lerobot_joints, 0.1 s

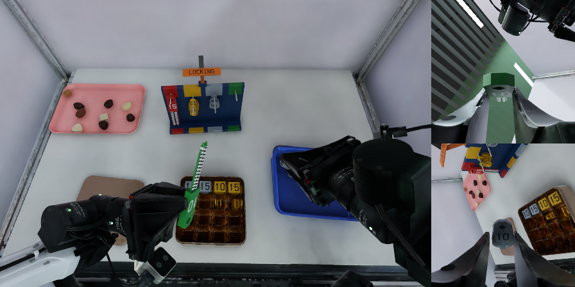R joints 34 50 66 -51 16 79, 228 -163 318, 80 23 -55, -39 -50 -77, 22. L joints -45 67 23 79 53 104, 130 21 379, -21 -91 35, 61 -41 -68, 26. Camera 27 -23 737, 49 1 -87, 1 -100 0
{"right_j1.pos": 34.4, "right_j2.pos": 49.9, "right_j3.pos": 65.7, "right_j4.pos": -51.1, "right_j5.pos": 15.5, "right_j6.pos": 79.0, "right_grip.pos": 25, "left_j1.pos": -45.0, "left_j2.pos": 67.1, "left_j3.pos": 22.9, "left_j4.pos": 78.9, "left_j5.pos": 53.1, "left_j6.pos": 103.8, "left_grip.pos": 28}

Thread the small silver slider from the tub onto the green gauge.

{"right_j1.pos": 40.5, "right_j2.pos": 51.8, "right_j3.pos": 71.8, "right_j4.pos": -40.8, "right_j5.pos": 16.5, "right_j6.pos": 70.3, "right_grip.pos": 0, "left_j1.pos": -45.0, "left_j2.pos": 67.1, "left_j3.pos": 22.9, "left_j4.pos": 78.9, "left_j5.pos": 53.1, "left_j6.pos": 103.8, "left_grip.pos": 0}
